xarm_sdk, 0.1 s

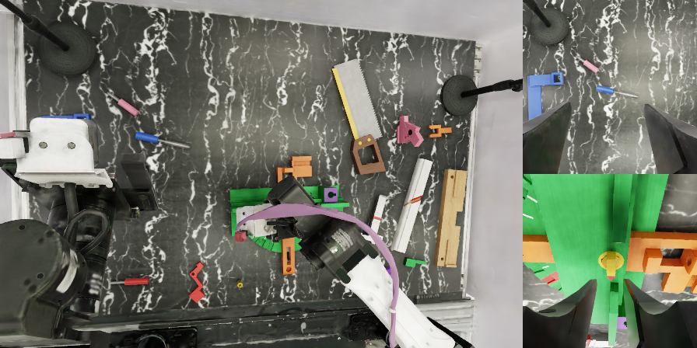R 335 -12 72, -4 14 -99, 100 7 -3, 27. L 453 303 310, 82 0 -58, 1 -100 0, 71. Camera 458 179 723, -6 -18 -98, 2 -98 18
right.set_servo_cartesian([334.6, -12.0, 72.0, -178.5, -8.2, 94.1])
right.set_gripper_position(252)
left.set_servo_cartesian([452.8, 303.4, 310.2, 179.7, -54.9, 0.6])
left.set_gripper_position(660)

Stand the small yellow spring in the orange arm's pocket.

right.set_servo_cartesian([334.5, -11.0, 80.9, -179.6, -9.0, 94.4])
right.set_gripper_position(255)
left.set_servo_cartesian([452.7, 303.4, 310.1, 179.9, -54.9, 0.6])
left.set_gripper_position(669)
